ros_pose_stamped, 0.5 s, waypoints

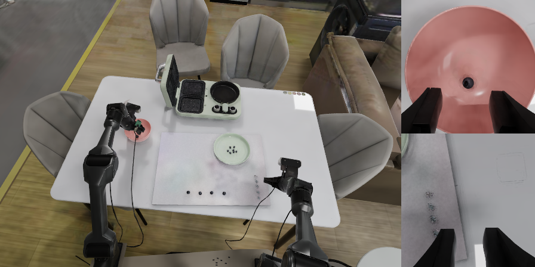R 303 -340 145, 47 -5 -88, -11 -99 0, 23. L 528 327 77, 23 -6 -97, -28 -96 -1, 41. Camera -99 -29 1029, 56 3 -83, 9 -100 3
right_pose: {position: {x: 0.3026, y: -0.3397, z: 0.1449}, orientation: {x: 0.968, y: -0.051, z: 0.246, w: 0.013}}
right_gripper: {position: 0.0226}
left_pose: {position: {x: 0.5282, y: 0.3274, z: 0.0769}, orientation: {x: 0.983, y: -0.141, z: 0.120, w: 0.013}}
left_gripper: {position: 0.0410}

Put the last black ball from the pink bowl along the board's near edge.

right_pose: {position: {x: 0.3026, y: -0.3398, z: 0.1447}, orientation: {x: 0.968, y: -0.051, z: 0.246, w: 0.013}}
right_gripper: {position: 0.0218}
left_pose: {position: {x: 0.5296, y: 0.3251, z: 0.0525}, orientation: {x: 0.983, y: -0.145, z: 0.112, w: 0.015}}
left_gripper: {position: 0.0336}
